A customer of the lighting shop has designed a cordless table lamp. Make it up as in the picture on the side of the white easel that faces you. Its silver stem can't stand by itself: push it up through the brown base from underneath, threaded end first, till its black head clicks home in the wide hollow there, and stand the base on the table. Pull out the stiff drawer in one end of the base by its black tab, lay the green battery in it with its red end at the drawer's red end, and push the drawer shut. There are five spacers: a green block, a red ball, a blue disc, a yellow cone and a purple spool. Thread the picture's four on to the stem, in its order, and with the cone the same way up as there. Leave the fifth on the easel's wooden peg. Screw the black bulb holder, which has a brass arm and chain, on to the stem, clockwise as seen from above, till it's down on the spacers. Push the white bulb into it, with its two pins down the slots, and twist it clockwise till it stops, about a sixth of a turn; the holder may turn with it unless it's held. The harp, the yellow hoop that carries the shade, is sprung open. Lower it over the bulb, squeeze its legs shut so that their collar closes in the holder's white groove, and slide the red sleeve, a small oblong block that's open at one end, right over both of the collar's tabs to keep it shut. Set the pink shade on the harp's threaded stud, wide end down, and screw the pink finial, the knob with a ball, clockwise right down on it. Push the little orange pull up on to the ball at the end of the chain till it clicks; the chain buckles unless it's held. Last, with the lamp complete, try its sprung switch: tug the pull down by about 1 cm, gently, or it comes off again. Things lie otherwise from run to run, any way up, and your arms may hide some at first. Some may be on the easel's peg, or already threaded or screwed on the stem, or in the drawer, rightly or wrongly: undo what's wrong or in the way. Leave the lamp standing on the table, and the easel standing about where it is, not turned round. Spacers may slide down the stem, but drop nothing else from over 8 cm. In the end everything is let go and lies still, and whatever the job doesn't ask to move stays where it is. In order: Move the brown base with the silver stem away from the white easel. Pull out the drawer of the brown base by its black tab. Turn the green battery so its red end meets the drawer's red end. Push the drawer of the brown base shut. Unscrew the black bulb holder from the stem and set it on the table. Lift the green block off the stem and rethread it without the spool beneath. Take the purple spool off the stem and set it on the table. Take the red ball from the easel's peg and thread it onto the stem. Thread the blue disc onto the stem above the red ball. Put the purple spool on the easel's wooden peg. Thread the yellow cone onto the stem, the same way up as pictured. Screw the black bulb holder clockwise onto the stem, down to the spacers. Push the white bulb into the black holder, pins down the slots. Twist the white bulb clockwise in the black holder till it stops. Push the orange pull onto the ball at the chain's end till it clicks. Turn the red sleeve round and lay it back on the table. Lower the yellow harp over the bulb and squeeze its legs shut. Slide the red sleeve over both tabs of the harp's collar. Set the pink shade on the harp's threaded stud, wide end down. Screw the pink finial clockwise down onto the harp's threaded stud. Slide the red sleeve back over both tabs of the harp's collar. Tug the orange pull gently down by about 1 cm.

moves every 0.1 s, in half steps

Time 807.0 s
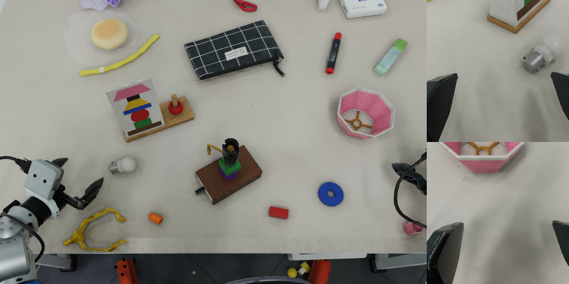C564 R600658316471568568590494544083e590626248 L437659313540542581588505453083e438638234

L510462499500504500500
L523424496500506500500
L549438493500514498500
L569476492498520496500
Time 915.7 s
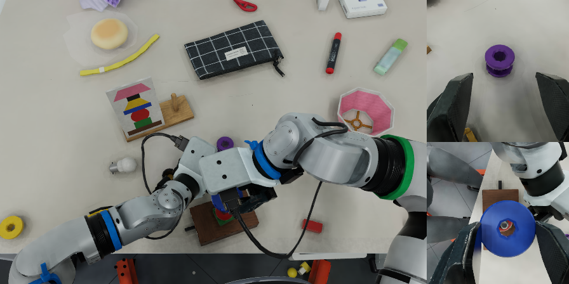C564 R507631288452586483467500594050e566598282 L503658320546547575585500448055e445623263

R498498500502500500504 L507514507500486502500
L508512505500486502500
R498496500502498502490 L507512507500488500500
R498496500 L506510505500490500500
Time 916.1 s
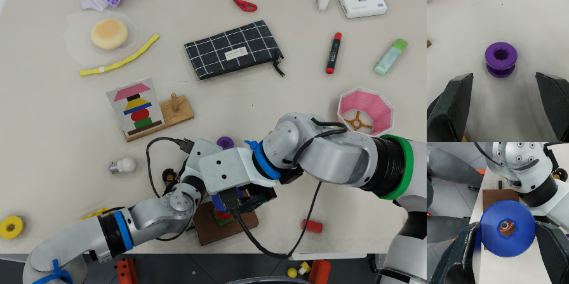C564 R507631288452586483467500594050e566598282 L504661321540548578589501455055e448626264

R498496500502498500504 L504504502
hold
R498498500502500500490
L504498498
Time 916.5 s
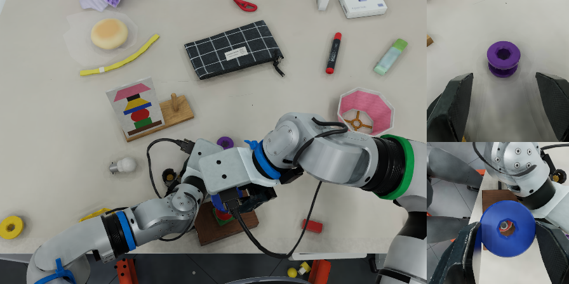C564 R507631288452586483467500594050e566598282 L504661321538548579590501457055e448626264

R498498500500500500504 L504498498
L504498498
R498498498502498500490
hold
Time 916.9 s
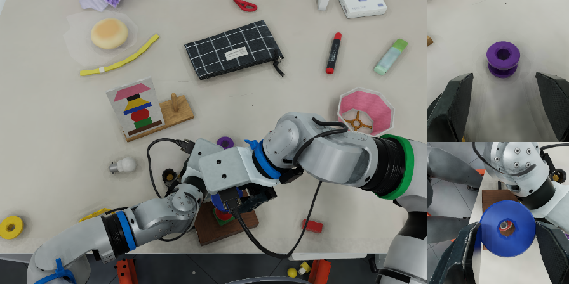C564 R507631288452586483467500595050e566598282 L504661321538548579590501457055e448627264

R498498500502498500504
hold
R498498500502498500490
hold
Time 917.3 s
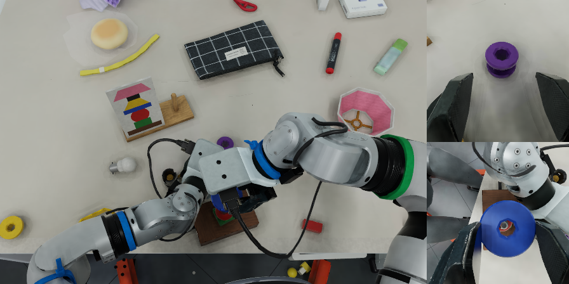C564 R507631288452586483467500594050e566598282 L504661321538548579590501456055e448627264

hold
R498498498500500500504
hold
R498498498500500500490
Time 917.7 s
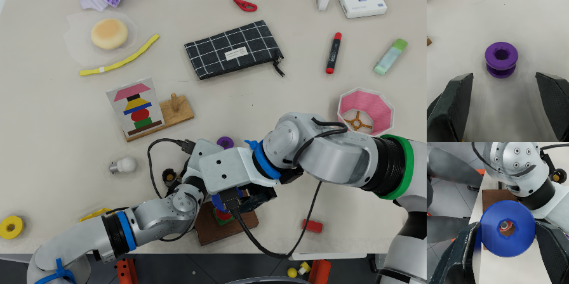C564 R507631288452586483467500595050e566598282 L504661321538548579590501456055e448627264

hold
R498498500502498502504
hold
R498498500502498502490
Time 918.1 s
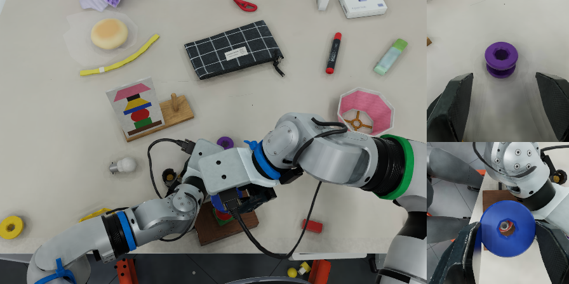C564 R507631288452586483467500594050e566598282 L504661321538548579590501456055e448627264

hold
R500498500500500500504
R500516500 L510516523
R500532500500500500490 L521532547
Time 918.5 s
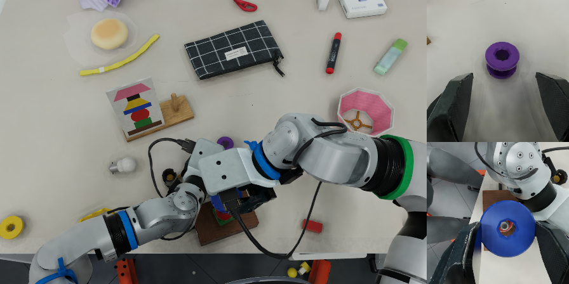C564 R507632288452586483467501594050e566598282 L506663323539548579590500456055e450627265

R498530500 L513528546
R498530500502498498504 L502518540504498504500
R500534502 L500514534504498504500
R500544500502500498490 L503508526
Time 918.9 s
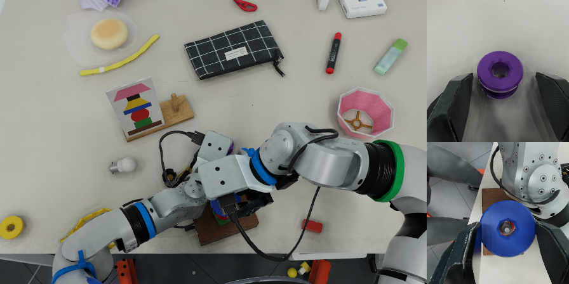C564 R506637288452586482467501594050e566602282 L509667328538548579590500456055e456629267

R500546502 L498502516
R500530500502498500504 L493496509504500502460
R500514502 L497496506504502502460
R500504500502498500490 L497496506504502502460
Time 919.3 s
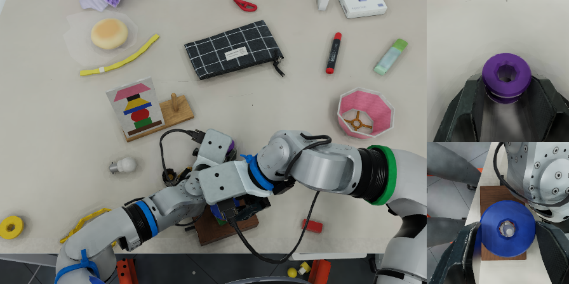C564 R506642288452586482467501594050e567604282 L508668329538548579590500456034e457630267

R502504500 L497496506502500502466
R502504500502500500504 L497496506502500502466
L498496504502500502466
R502502500500500500490 L498472504
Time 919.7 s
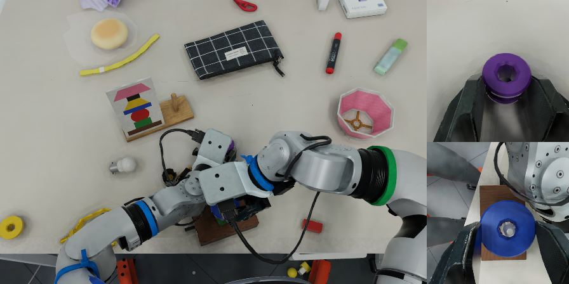C564 R506642288452586483467500594050e567604282 L508667329538548579590501456034e456629268

L498452504
R500502502500500500504 L498444502
L498460502
R500502502502500500490 L498466502
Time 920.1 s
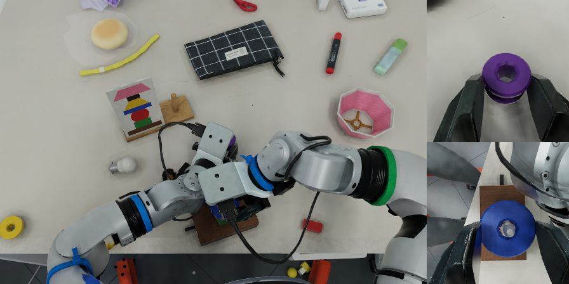C564 R506642288452586483467500594050e567604282 L509661329539548579589501455034e455626269

L497466506
R502502500502500500504 L495464506
L495470506
R502502500500500500490 L495472506
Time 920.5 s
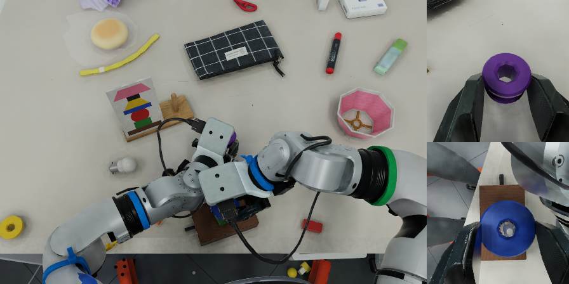C564 R506642288452586483467500594050e567604282 L509657329539548578589501455034e454623269

L495472508
R500502500500500500504 L495474508
L495474506
R500502500500500500490 L495478506
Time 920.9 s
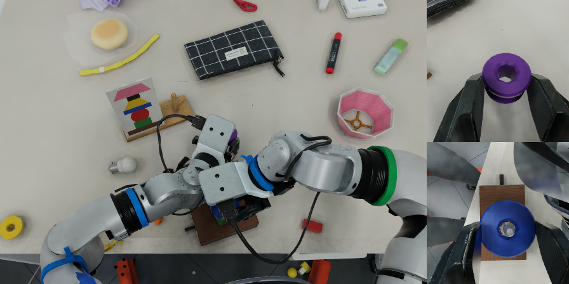C564 R506642288452586483467500594050e567604282 L509654329539548578589501455034e454622270

L493484507
L493488507
R500502500500500500504 L495488508
L495488508
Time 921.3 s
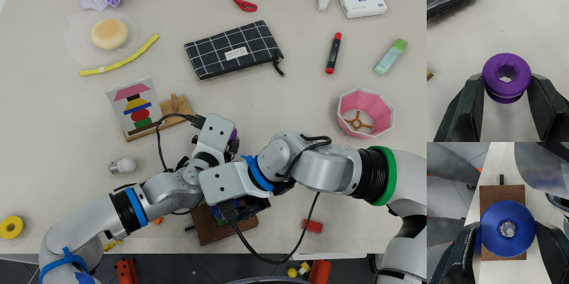C564 R506642288452586483467500594050e567605282 L509653329539549578589501455034e453622270

R500502500500500500490 L495488508
L495490508
R500500500502500500504 L495490508
L495490508
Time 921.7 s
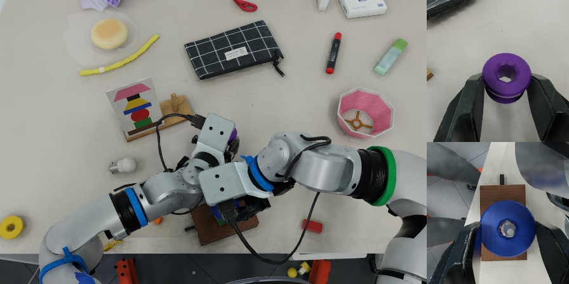C564 R506642288452586483467500594050e567605282 L509653329539549578589501455034e453622270

R500500500500500500490 L495490508
R500498500 L495490508
L495492506
R500498500502498500504 L498494504
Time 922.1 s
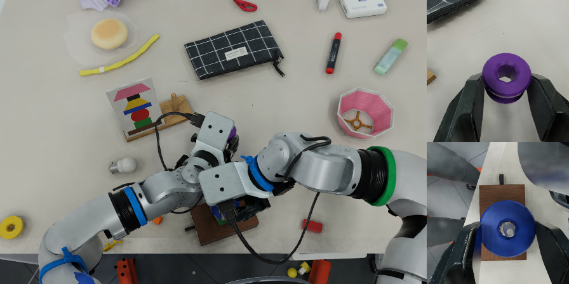C564 R506642288452586483467500594050e567605282 L509652329538548579590501456034e453621270

L498496502
R500498500500500500490
hold
R500500500500500500516
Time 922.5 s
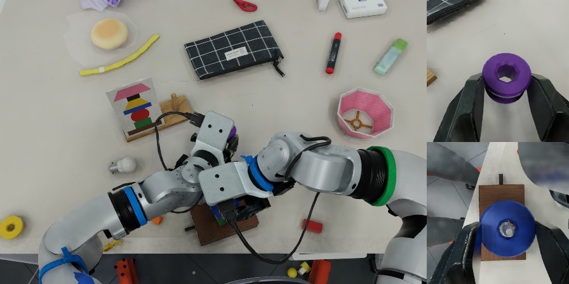C564 R506642288452586483467500594050e567605282 L508652329538548579590501456034e453621270

R500498500500500500516
R500498500500500500512
hold
hold
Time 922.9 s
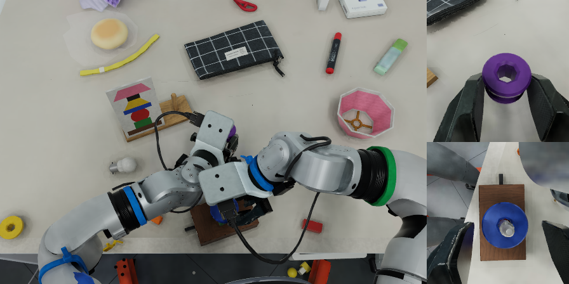C564 R506642288452586483467500594064e567604282 L508652330538548579590501456034e453621270

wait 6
R519468508500500502500 L482488520498478500490
R540434517498502504500 L463476540496458500490
R543440527484514520500 L450468553496444498490
R533468530470522537500 L446470554494442497490
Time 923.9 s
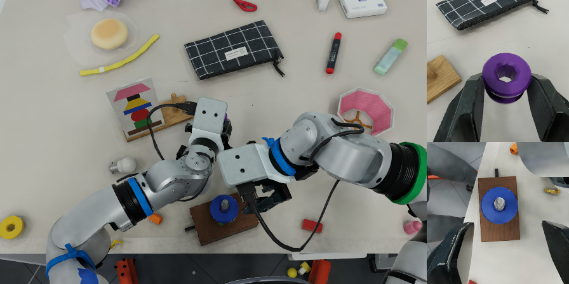C564 R513635291446583482473503596064e573601279 L502647336519548586598501478034e457620272

R527490533461526546500 L440474556494442497490
R522488537464526550500 L434480555494442499490
R524486539466528551500 L426492552494444499490
R528488539466530551500 L422500552496446500490
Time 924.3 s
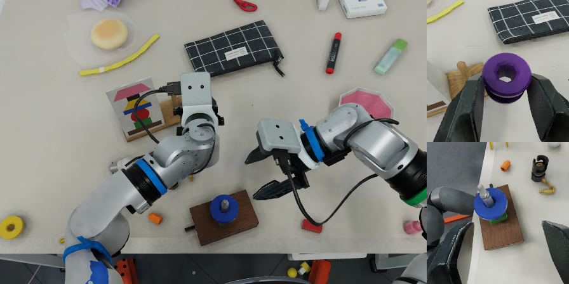C564 R518635297423560477487521597064e579609273 L491644346491551586599500511034e463617275

R530486539466530551500 L418506549496450500490
R532488540468530553500 L418510549496452500490
R534488538470532553500 L444508530498470500490
R536488538470532553500 L470506513500484502490
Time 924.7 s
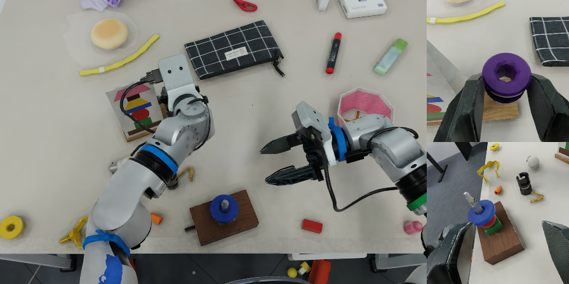C564 R524636303406530484497539592064e582616269 L480645352471553580594499534034e470615277

R538488536470532553500 L487500505
R540490539470532555500 L494500501
R544494537470532555500 L500500502
R546496537470532555500 L502498502
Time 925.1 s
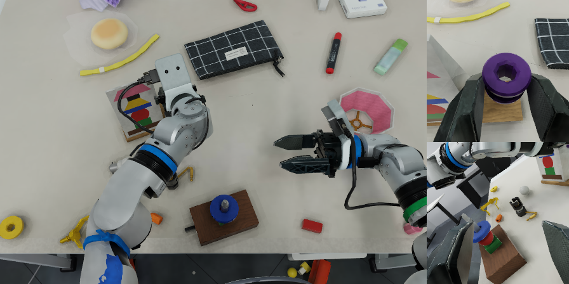C564 R531636309400498500499556583064e582623267 L479645352470553579593499536034e471615277

R550498536470532553500
R555500534470530555500
R538500522482520536500
R521500510490510517500
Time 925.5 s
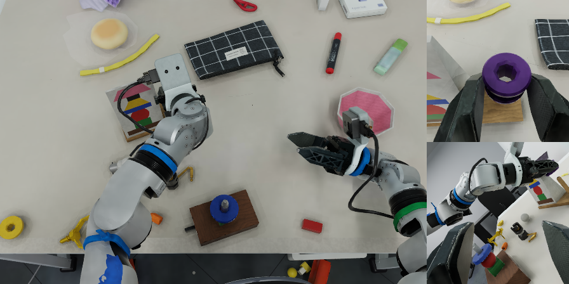C564 R537637314405474517495566575064e579628266 L479645352470553579593499536034e471615277

R508498501
hold
hold
hold
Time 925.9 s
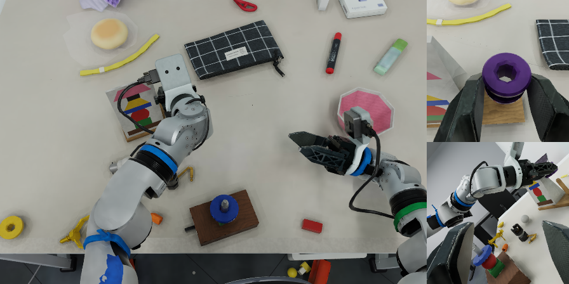C564 R538636314405473518495567574064e579628266 L479645352469552580593501536034e471615277

hold
hold
hold
hold
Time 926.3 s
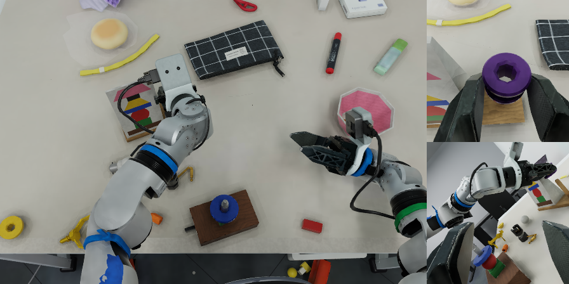C564 R538636314406473518495567574064e580628266 L479645352469552580593501536034e471615277

hold
hold
L500514500
L502528502
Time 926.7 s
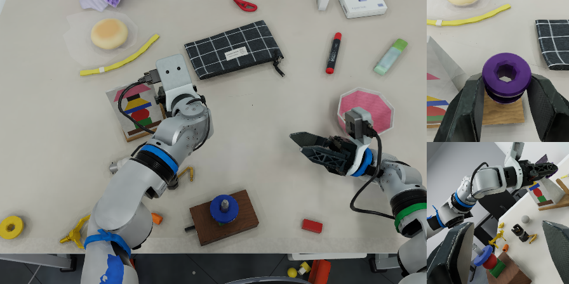C564 R538636314405473518495567574064e580628266 L479645352469552580593501536034e471615277

L500538502
L496544500
L492540499
L496534498
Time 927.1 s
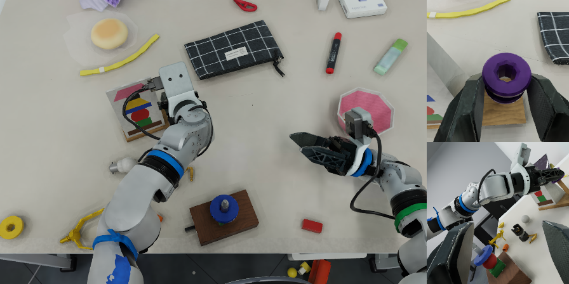C564 R538636314405473518495567574064e580628266 L479651353469551580593500536034e474617277

L496532498
L500526496
L501532494494504499490
L501538492492504499490
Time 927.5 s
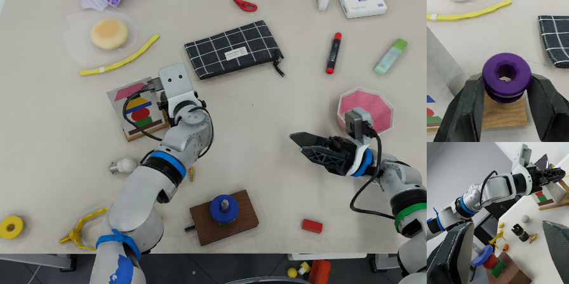C564 R538636314405473518495567574064e580628266 L479651354468549581593499537034e475618277

L501544492492502499490
L501550490492502501490
L499548488490504501490
L501526492494502499490
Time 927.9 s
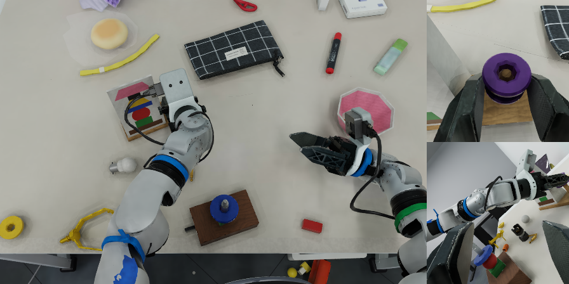C564 R538636314405473518495567574064e580628266 L479655354469550581593500536034e476620276

L501518494
L499516494
L499516494
L501514494
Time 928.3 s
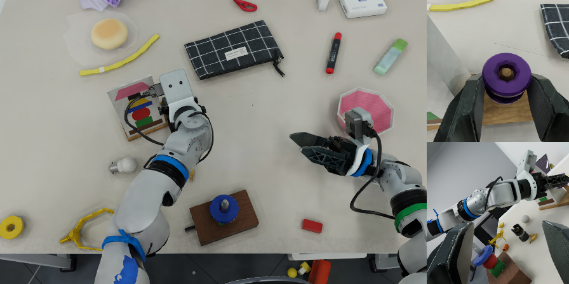C564 R538636314405473518495567574064e580628266 L479656354469550581593500536034e477620276

L501514494
L501514494
L499514494
L501514494
L501514494
L499514494
L501514494
L501512494
L501512494
L501514494
L501514494
L501512494
L501512494
L501512494
L501514494
L501514494
L501512494
L501512494
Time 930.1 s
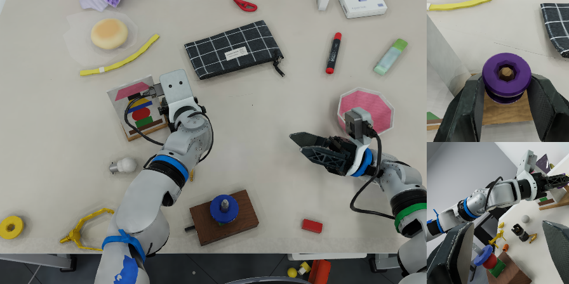C564 R538636314405473518495567574064e580628266 L479656354469550581593500536034e477620276

L503514494
L501514494
L501514494496500502514
L501512494496500502507
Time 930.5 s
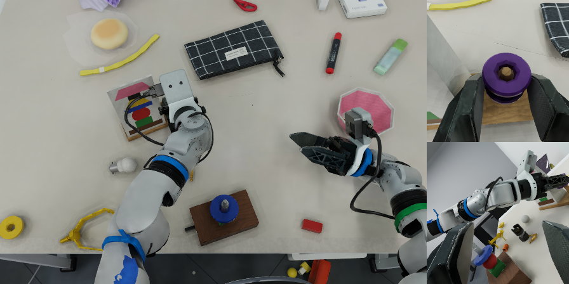C564 R538636314405473518495567574064e580628266 L479656353469551581593500536039e477620276

L501512494496500502505
L498510496
L498510496
L498510496
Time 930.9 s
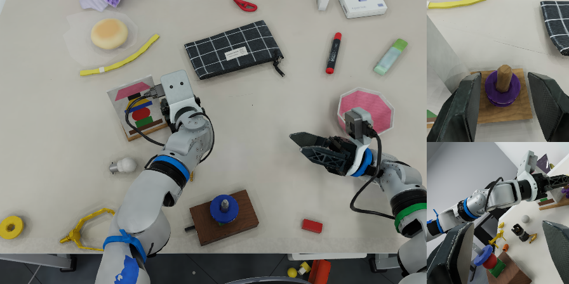C564 R538636314405473518495567574064e580628266 L480656353469551580593500536041e477620276

L498510496
L498510496
L498508496
L498506496
L500506498
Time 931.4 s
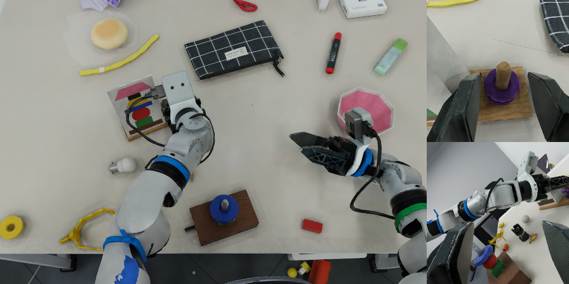C564 R538636314405473518495567574064e580628266 L480657353470551580594500535041e477620276

L496504498
L494504497
hold
L496504498
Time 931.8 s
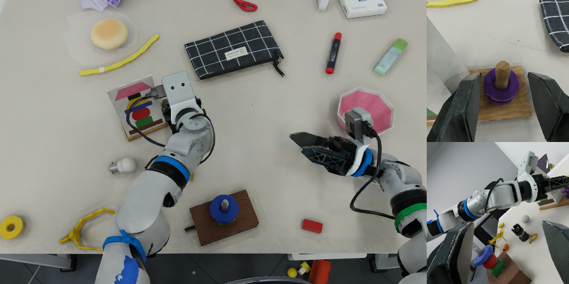C564 R538636314405473518495567574064e580628266 L480657353470551580594500535041e477620276

L496504500
L496504500
L494504499
hold
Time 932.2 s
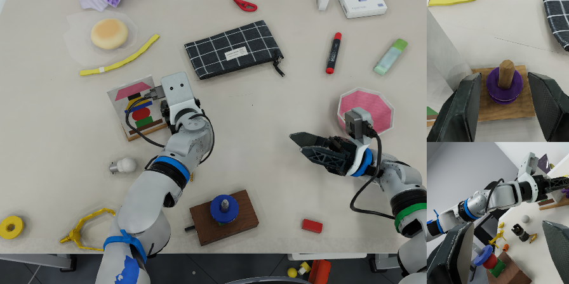C564 R538636314405473518495567574064e580628266 L479657353469552580593501536041e477620276

hold
L509476471
L520452444
L524444430493516505500
L523448434487532511500
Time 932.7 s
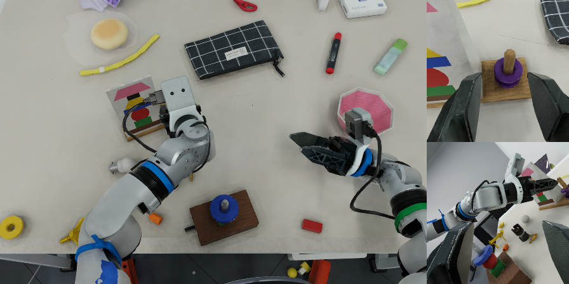C564 R538636314405473518495567574064e580628266 L480651345470552580595505532040e465620275

L507468451478546518524
L500484460474552519524
L486494466474554521514e447474484
L478500465471556523500e450472480
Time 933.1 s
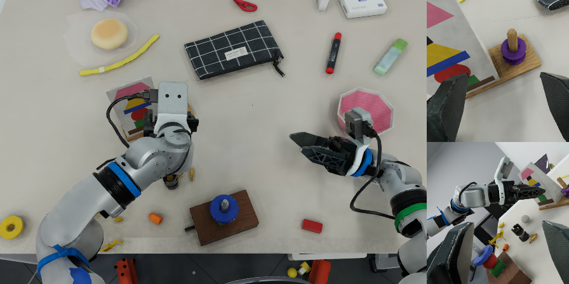C564 R538636314405473518495567574064e580628266 L478649338486562577598521501063e453614272

L466496464471554523500
L452494461471552523500
L441500453469552523500
L433508446467552525500
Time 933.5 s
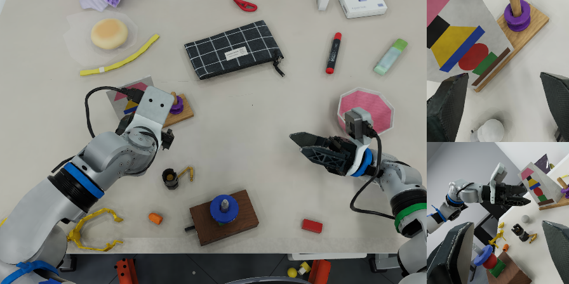C564 R538636314405473518495567574064e580628266 L470649332499573569591530470063e445607268

L422510443467550527500
L416512440469550529500
L406514437470550531500
L405516435472552531500
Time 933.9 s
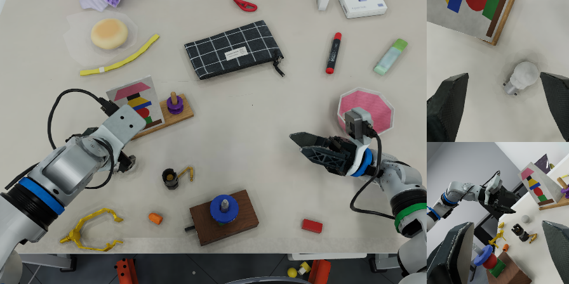C564 R538636314405473518495567574064e580628266 L453651319505587550569533436063e437599258

L405516433472554531500
L407518433472554531500
L405518433472554531500
L405516435472552533500
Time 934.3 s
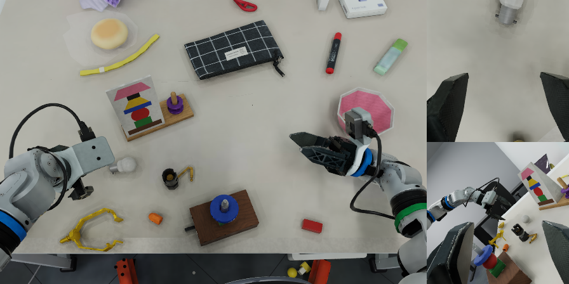C564 R538636314405473518495567574064e580628266 L437654307502594533539529413063e432596249

L403514435472552533500
L401516431470550535500
L401516431470550535500
L401514431470548535500
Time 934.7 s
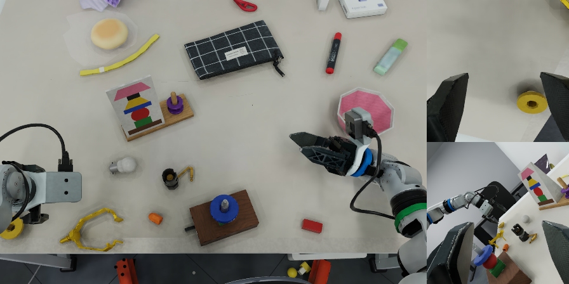C564 R538636314405473518495567574064e580628266 L421657295490598517505518402063e431595244

L401514431468548533500
L399512429468546533500
L433508452477530522500
L465502474491512511500
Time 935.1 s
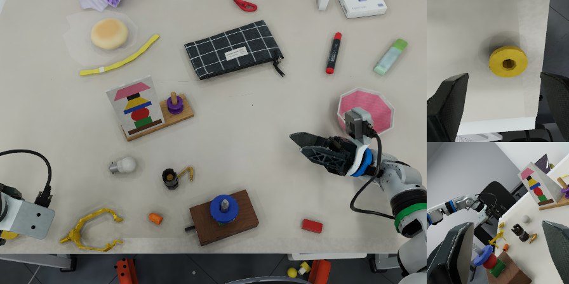C564 R538636314405473518495567574064e580628266 L407658285477597505479501402063e430596242

L487500493
L494500497
L494502497
L496502498
L496502498
L494500497
L494500497
L494500497
L494500497
L494500497
L494500497
L494500497
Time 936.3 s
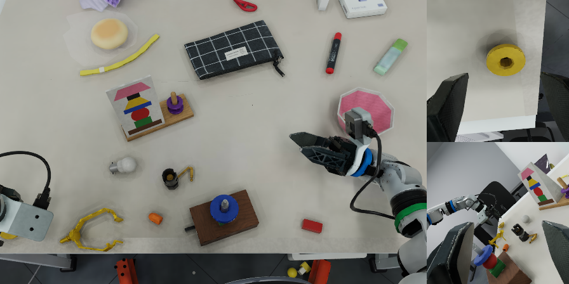C564 R538636314405473518495567574064e580628266 L407658285477597505479500402063e430596242

L494500497
L496500500
hold
hold
